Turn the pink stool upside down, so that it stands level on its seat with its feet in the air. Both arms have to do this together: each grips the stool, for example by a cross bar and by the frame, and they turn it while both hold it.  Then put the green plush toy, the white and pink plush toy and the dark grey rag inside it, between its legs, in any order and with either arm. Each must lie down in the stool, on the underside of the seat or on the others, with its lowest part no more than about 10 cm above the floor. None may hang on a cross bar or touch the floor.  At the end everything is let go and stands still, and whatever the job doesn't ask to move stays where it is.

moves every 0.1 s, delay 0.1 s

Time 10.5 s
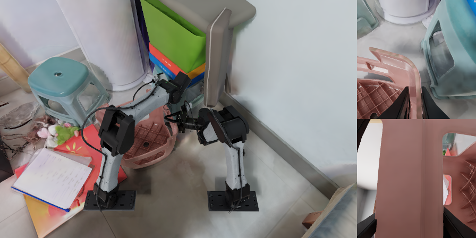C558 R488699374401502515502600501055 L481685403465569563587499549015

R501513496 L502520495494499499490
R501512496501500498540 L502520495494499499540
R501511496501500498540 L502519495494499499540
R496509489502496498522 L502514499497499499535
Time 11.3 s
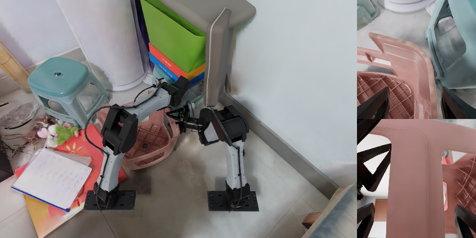C558 R490702377402503521503600500095 L482693400465574557587504549061

R499502492499496499500 L501492504
R500502494 L501493504
R500500496 L502493503
L502494502
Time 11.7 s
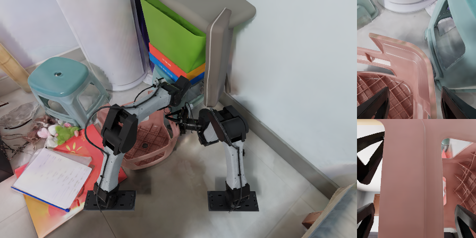C558 R489703374401504516504600500095 L482692400465574557587503550061

L500495502
R500498501 L499497501
R500497501
R500497501
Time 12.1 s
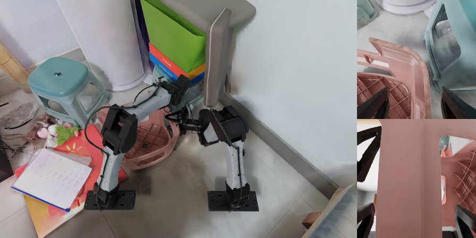C558 R489703374401504516504600500095 L482691401466574558587501550061

R500497501
R500497501
R500497501
R500497501
R514497499 L507490493
R528497496 L514480486
R535510490498500499500 L517468482502499497500
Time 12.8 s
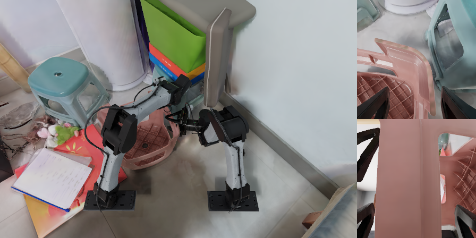C558 R490703373401504516504600498095 L482689399464574557587504550061

R537522487497500497500 L518462479503498495500
R533541476492499493500 L491456481502491490500
R532556468489498490500 L467449486502485485500
R532555467490500486500 L445452489502481482500
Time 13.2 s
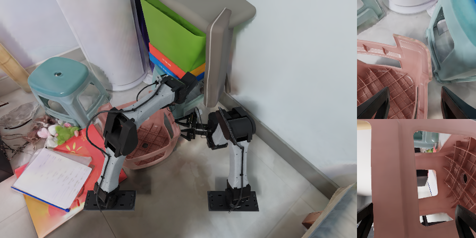C558 R502708370402509518508599493097 L484679392463576554585504552061

R535562463488502483500 L430456493502478480500
R536562463490505480500 L424471491499479482500
R500500500500500500500 L500500500500500500500
R500500500500500500500 L500500500500500500500
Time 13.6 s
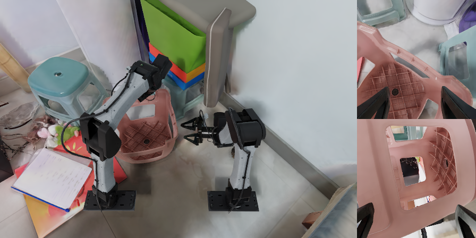C558 R510716365404522517518597481097 L461664391463579549570489570061

R496484515503500503500 L508506500
R500503499493500501500 L492500500
R500501500497499501500 L492499500
L496499499
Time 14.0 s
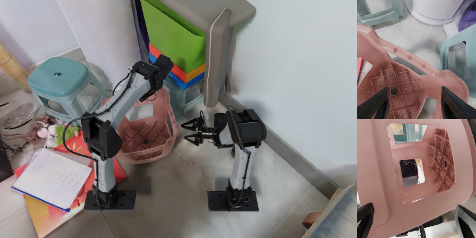C558 R510714367404521519518597484097 L464665391463579550572490569061

L496499499
R500499502 L496499499
R500499502 L496499499
R500500503 L498499498
